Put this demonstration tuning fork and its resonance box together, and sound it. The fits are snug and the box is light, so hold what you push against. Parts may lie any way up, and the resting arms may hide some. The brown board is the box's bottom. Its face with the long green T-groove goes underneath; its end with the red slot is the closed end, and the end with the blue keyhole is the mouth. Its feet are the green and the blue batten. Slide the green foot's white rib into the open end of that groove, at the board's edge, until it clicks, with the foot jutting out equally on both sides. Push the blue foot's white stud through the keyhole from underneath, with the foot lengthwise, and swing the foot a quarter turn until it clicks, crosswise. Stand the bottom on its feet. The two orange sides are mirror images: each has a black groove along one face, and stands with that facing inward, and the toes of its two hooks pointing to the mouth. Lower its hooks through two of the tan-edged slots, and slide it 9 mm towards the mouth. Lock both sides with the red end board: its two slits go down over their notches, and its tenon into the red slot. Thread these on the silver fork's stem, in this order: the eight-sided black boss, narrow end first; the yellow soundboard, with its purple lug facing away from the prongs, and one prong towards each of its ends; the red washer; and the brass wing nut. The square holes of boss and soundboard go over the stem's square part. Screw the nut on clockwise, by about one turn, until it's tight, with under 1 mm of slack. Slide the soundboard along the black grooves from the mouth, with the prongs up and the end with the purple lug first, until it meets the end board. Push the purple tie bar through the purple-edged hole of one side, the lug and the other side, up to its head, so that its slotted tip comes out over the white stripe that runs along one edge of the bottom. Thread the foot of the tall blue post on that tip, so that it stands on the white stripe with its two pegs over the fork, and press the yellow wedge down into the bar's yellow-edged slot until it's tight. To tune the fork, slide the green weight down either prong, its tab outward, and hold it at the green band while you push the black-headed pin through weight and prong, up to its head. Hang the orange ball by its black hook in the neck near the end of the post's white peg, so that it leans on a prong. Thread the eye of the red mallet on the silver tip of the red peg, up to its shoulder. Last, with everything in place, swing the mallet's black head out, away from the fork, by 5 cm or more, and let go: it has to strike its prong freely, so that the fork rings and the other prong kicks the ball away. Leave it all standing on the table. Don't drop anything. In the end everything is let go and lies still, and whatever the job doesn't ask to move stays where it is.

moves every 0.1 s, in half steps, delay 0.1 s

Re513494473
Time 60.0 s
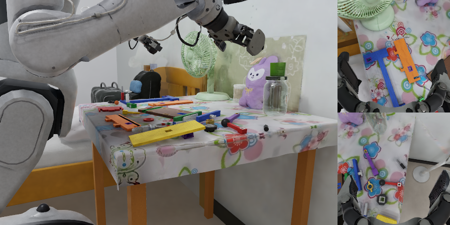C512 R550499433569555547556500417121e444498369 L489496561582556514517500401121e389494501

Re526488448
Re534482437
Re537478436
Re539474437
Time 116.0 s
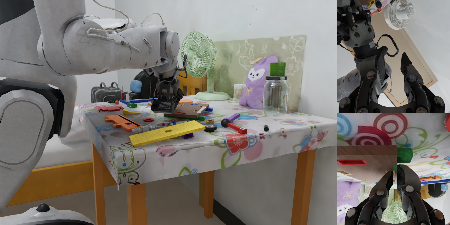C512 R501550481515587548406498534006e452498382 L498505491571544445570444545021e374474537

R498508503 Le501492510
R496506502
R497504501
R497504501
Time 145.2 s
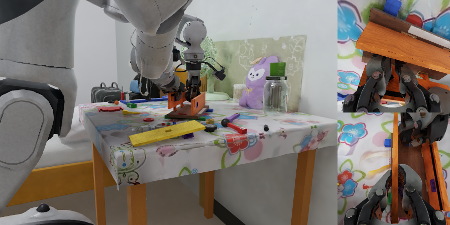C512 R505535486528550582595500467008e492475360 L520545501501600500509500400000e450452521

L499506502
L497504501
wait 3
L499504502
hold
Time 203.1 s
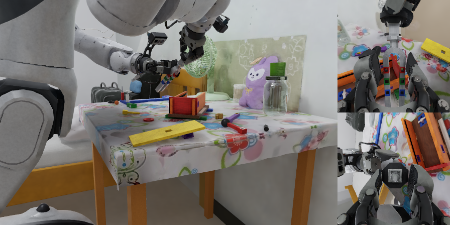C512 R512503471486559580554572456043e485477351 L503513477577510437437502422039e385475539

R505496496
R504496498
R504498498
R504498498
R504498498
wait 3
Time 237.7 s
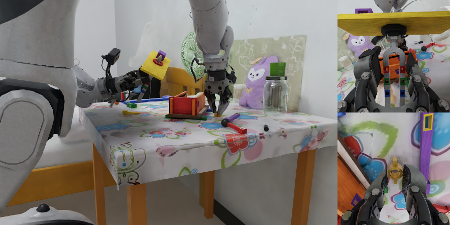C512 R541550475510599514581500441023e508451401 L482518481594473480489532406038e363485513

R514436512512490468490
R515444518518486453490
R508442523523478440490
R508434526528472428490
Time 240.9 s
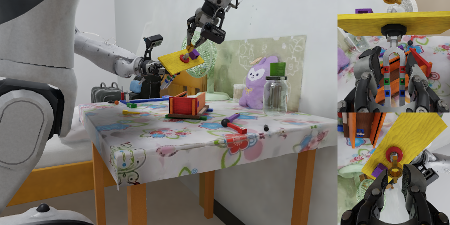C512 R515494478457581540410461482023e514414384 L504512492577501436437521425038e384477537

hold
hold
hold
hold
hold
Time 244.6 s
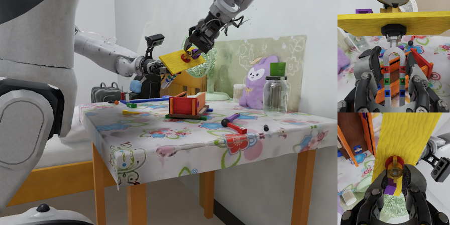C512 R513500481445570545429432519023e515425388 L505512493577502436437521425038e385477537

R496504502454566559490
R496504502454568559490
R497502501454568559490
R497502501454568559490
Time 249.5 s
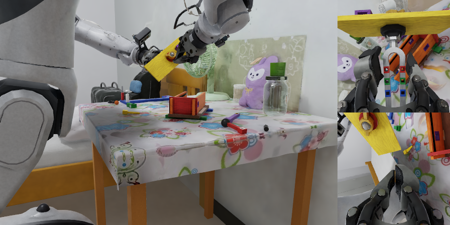C512 R504507465458546578541587471000e512425360 L495507510563518424435565461038e384464549

R491562472522550485500 L518504568577532463490
R495566476511556485500e472562452 L525506565575532462490
R496564484501558482500e478560474 L527510562574532464490
R498568487491562479500 L527512562574532464490
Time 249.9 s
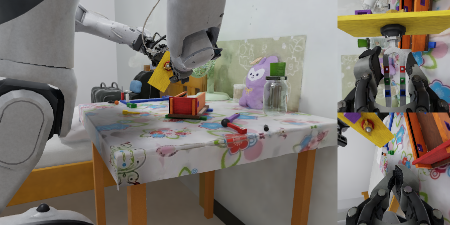C512 R504519462496535593542586469000e508437351 L498509523553544428454586519038e390457554

R494564494480558475500 L529510561574532464490
R490564501471554474500 L529510561574532464490
R491550508474538481500 L534510557572532463490
R491540516477524487500 L539514553572532463490
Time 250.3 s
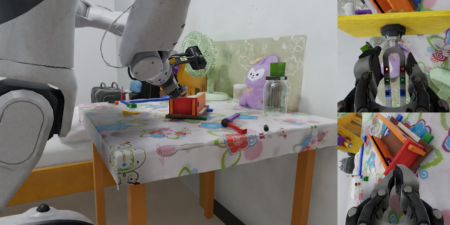C512 R506531460541545579538570440000e507450357 L504512535552566446487569571038e395452556

R509532521485514489500 L535514536555524472490
R515526530494504494500 L530512520538518483490
R518518517 L525514517533516487490
R513508505 L525514521533512487490
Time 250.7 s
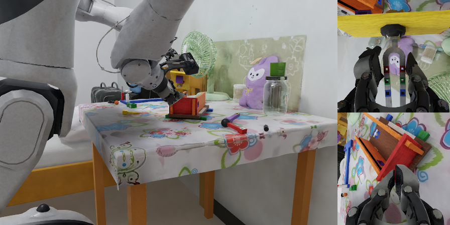C512 R507537465550550571535563431000e507457366 L511515540558572461512539591038e400444559

R508506498 L530518520533514487490
R507504495 L539522513536516486490
R505504496 L552526509537516484490
R506504494 L558528508539516485490
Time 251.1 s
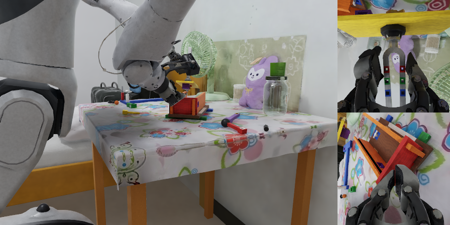C512 R508537466550550571535563431000e507457367 L517518542562573471522519596038e411430560

R506504494 L550530494529512489490
R507502495 L538528483520510493490
R507502495 L522522482509504496490
R507502495 L511516485
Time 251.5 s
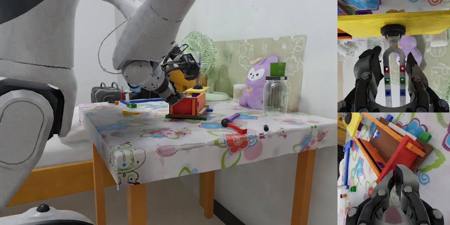C512 R507537466550550571535563431000e507457367 L528524540566572480532497595038e427424553

R507502495 L505508496e521490487
R506504494 L504502500e519486488
R506502494 L502496508
R505502496 L504496509
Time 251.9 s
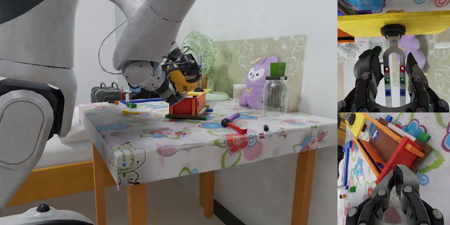C512 R508538466550550571535563431000e507457367 L528526538566572480532497595038e431424551

R504502498 L503496506
R502502497 L503498506
R502500497 L504498505
R502500497 L504498505
L502498504
R502502497 L501498505
R502502497 L501498505
R502500497 L501498505
R502500497 L501498505
R504500498 L502498504
L502498504
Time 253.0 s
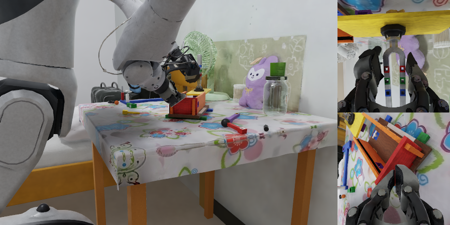C512 R508538465550550571535563431000e507457367 L529526538566572480532497595038e431423551

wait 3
L503498499
L504496498499500502490
L502496497
L505494496e523476483
L502496492e528472479
L499498490
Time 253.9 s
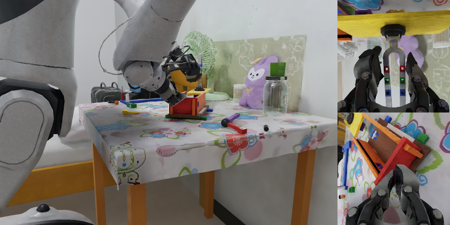C512 R508538465550550571536562430000e507457367 L529525538566572480531498595038e433422550

L496500491
L497500489
L497500489e523480481
L498500492e527476477
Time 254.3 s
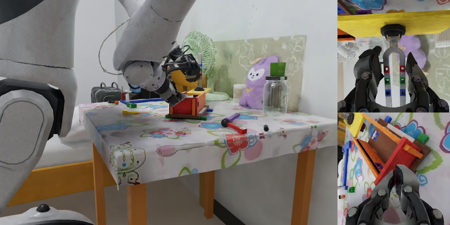C512 R508538465550550571536562430000e507457367 L529525536566572480531497595038e435419548

L497502494
L497502494
L498500492
L498500492e514488487
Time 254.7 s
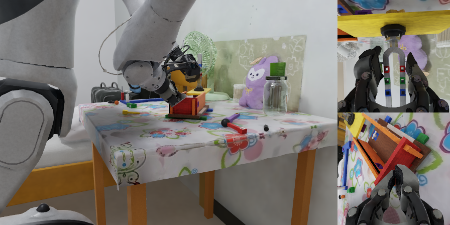C512 R508538465550550571536562430000e507457367 L528525535566572480531497595038e438416545

L497500494e516486484
L498500496
hold
hold
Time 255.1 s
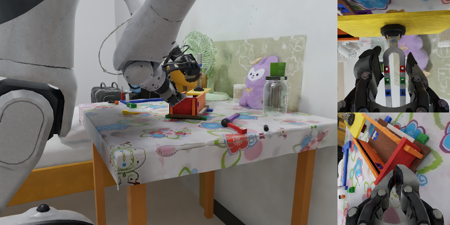C512 R508538465550550571536562430000e507457367 L528525534566572480531497595038e440415544

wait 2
R501500503
R503500506
R505500512 L499500497
R503500515499502502500 L498500496
R500500512 L495500485e511490488
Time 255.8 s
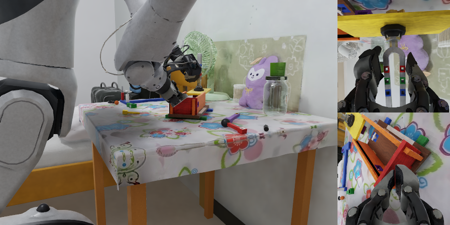C512 R510538466551550570535562430000e507457367 L528525534566573480532497595038e440414543

R496498507 L493500475e512488486
R496500502 L489502463
R496502502 L488500461
R496502502 L487500455
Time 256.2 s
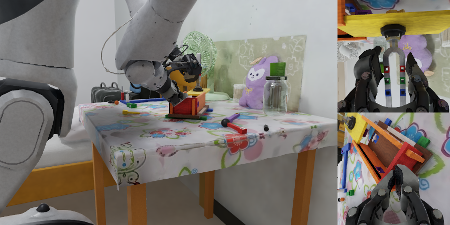C512 R510538467551550570535562430000e507458368 L527525529566572481531497595038e442412542

R495500501 L488500454
R495500501 L488500456
R495500501 L488500456
R496502502 L487500455
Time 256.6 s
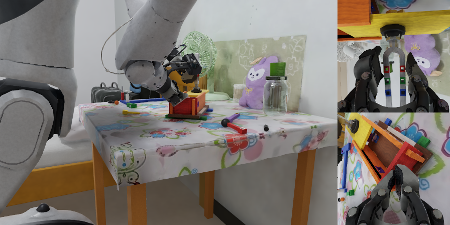C512 R510538467551550570535562430000e507458368 L524525521566573481531497595038e442411541

R496502502 L487500455
L487500455
L487500455
L487500455
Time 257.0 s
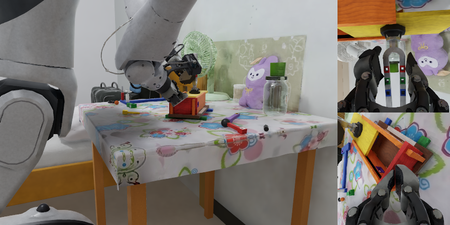C512 R510538467551550570535562430000e507458368 L521525513566573481531497595038e443410539

L487500455
L488500456
L487500455
L487500455
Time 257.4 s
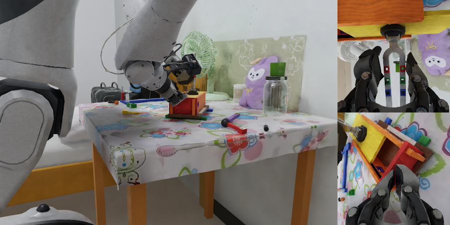C512 R509538467551550570535562430000e507458368 L519525506566573481531497595038e445410538

L488500454
L488500454
L487500455
L489500463
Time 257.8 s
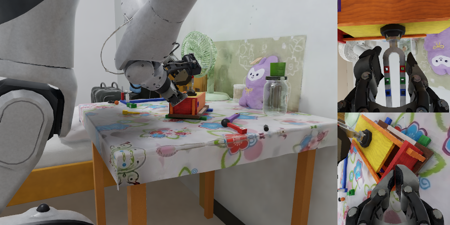C512 R509538467551550570535562430000e507458368 L517525498566573481531496595038e446410536

L492500470
L494500478
L495500481
L498500487
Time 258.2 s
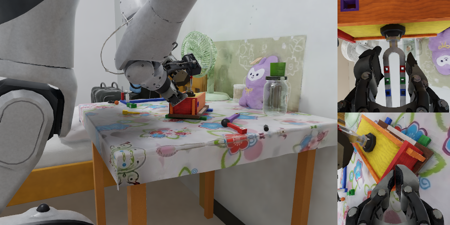C512 R509538467551550570535562430000e507458368 L515525492566573481531497595038e447411535

L498500487
L498500492
L499500495
L499500495
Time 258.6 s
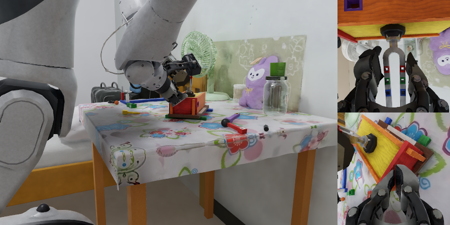C512 R509538467551550570535562430000e507458368 L515525491566573481531497595038e448411535

L499500495
L499500495
L499500495
L499500495
L500500496
L500500496
L500500496
L500500496
L500500496
L499500497
R493490489 L499500497500502500514
R483482477 L499500497500502500511
R497472477494494499500 L499500502500500500506
R513470482487488499500 L496502507
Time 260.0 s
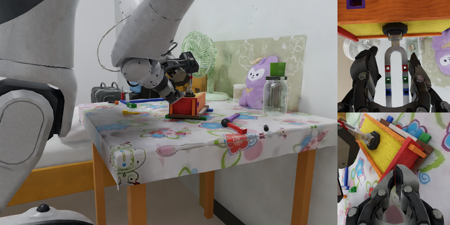C512 R507536465550551570535562430000e508455366 L515525490566572479532498595048e448411535

R544456496479480497530 L481484512
R565450503471474495530 L465468517
R588444512466470492522 L467466520
R594448513463466492505 L474472522
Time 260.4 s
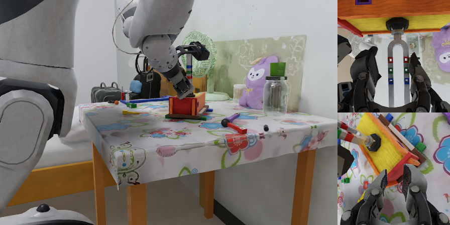C512 R514530464538564567548548426026e512441364 L511521490566572478533499595048e445408536

R602468515460464489500 L486486520
R606488517459462488500 L495498516
R608528516452456491500 L498502515
R616556519449454489500 L499502513
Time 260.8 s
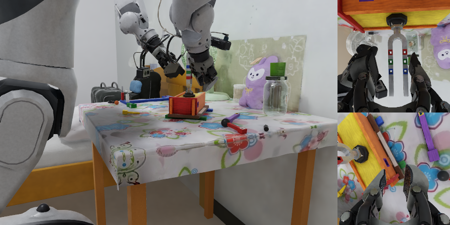C512 R531528467522582553570524433029e515425374 L508518491566572478533499595048e443404538

R602568515456462488500 L499504513
R579568516464468491500 L499504513
R547556506474478497500 L499504513
R533536507486488496500 L499504513
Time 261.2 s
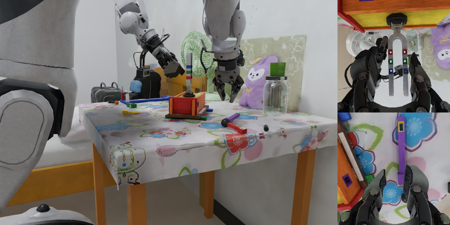C512 R549540469515594532586503450029e514426396 L508517491566572478533499595048e443404538

R515518502492496498500 L499504513
R504508500 L499502509
L500500507
L500500504
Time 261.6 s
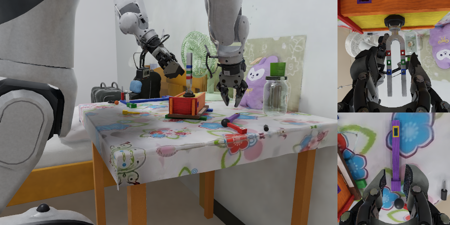C512 R552543470515595528588500453029e512430402 L508518492566572479532498595048e443404538

L500500504
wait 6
R502516504
R503530506
R504546509
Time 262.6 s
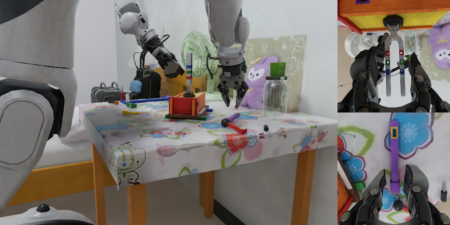C512 R552544470515595528588500452029e512431402 L508518492566572480532497595048e443404538

R506554513503498499500
R504540509
R500524504
R501508505500500500477
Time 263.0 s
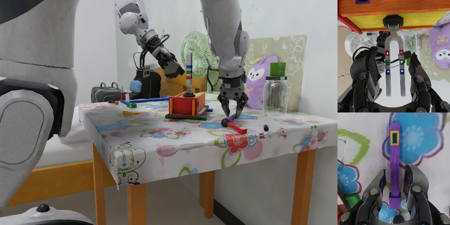C512 R553553472515595529588500453029e510440406 L508518492566572480532497595048e443404538

R501502503500500500477
R499500502500500500487
R499500502500500500493
R499500502500500500493
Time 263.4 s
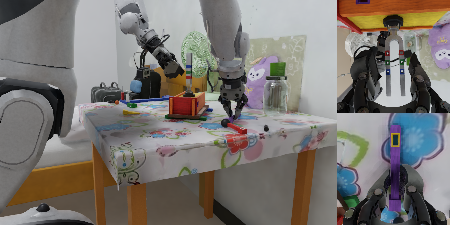C512 R554554472515595528588500453014e509440406 L508518492566572480532497595048e442404538

R499500502500500500493
hold
R499486502 L498498496493494500490
R499472502 L496496495487490502490
R500444500505506503490 L490492485469478501494
R498424499509512505490 L486488480455468502500
R486410496521528512490 L477486475441458505500
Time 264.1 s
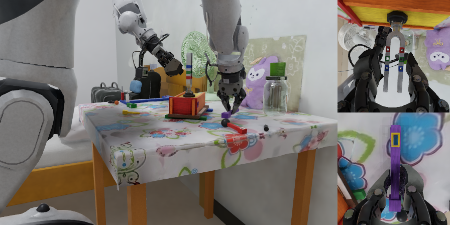C512 R552548472514595529587502450014e511435403 L507516491568569477520512597039e439408543

R474404497529542517490 L477480473432450505500
R463394492539554525490 L473478471428446505500
R456384493546564529490 L473480471426446504500
R453396489549568531490 L473480471426446504500
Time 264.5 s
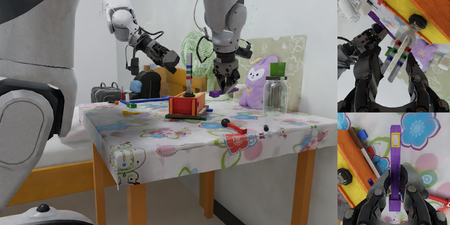C512 R545529472514588545563527428014e515425385 L503511486576558472486557581039e428419553

R450410490551568532490 L472482472427446506500
R447440488548568532490 L472482472427448506500
R445460487548568532490 L472482472428448505500e460580505
R442486485547568534490e470578425 L472484472430448506500e467580497
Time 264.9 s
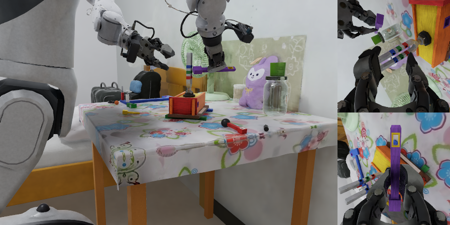C512 R536513471524572565514564424014e512429362 L499506481586545476462588530039e419433556

R442502485547568534490e470582448 L470486471431450507500
R446518485538558531490 L478490474444460505500
R452524486531546527490 L484492475456470504500
R467516493522532517490 L506502482473482503500
